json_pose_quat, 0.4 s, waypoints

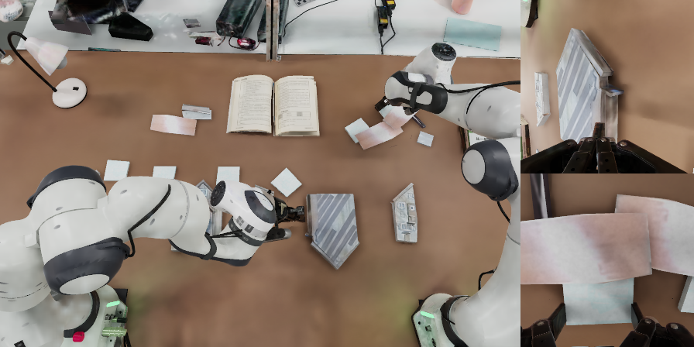R 752 -430 25, 16 14 -98, -65 76 0, 77. L 282 -103 70, 2 -67 -74, -2 74 -67, 0. Camera 1 4 1129, 38 2 -93, 3 -100 -1
{"right": {"position": [0.752, -0.430, 0.025], "rotation": [0.101, -0.347, 0.932, 0.037], "gripper": 0.077}, "left": {"position": [0.282, -0.103, 0.070], "rotation": [0.003, -0.015, 0.933, -0.358], "gripper": 0.000}}

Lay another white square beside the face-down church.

{"right": {"position": [0.766, -0.415, 0.040], "rotation": [0.224, -0.341, 0.909, 0.085], "gripper": 0.037}, "left": {"rotation": [0.003, -0.015, 0.934, -0.358]}}
